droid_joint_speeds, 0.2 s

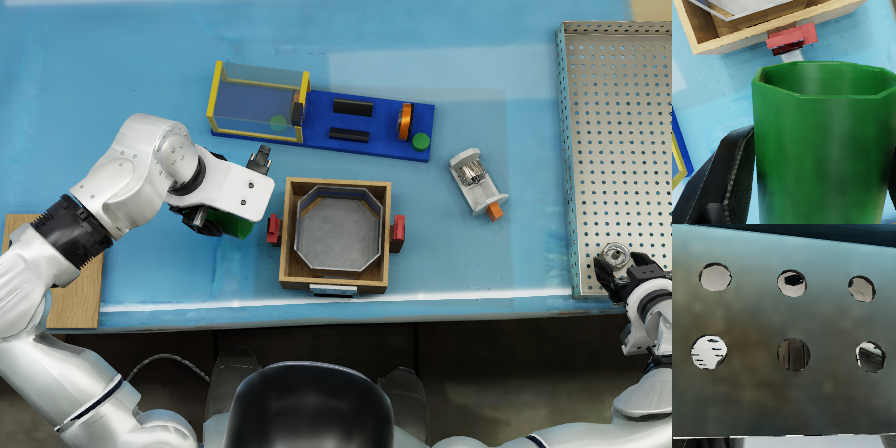R joints -60 -80 116 39 -73 12 -36, 298 -376 22, 65 15 -74, -24 97 -1, 47. L joints -104 73 -91 -3 -36 21 -76, 276 130 162, -6 -26 -96, -97 24 0, 52. Camera 81 -17 955, 24 2 -97, 10 -99 0

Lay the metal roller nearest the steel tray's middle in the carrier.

[-0.01, 0.00, 0.00, -0.01, 0.00, 0.00, 0.00, 0.45, 0.00, 0.00, 0.00, 0.00, 0.00, 0.00, 0.00, 0.52]
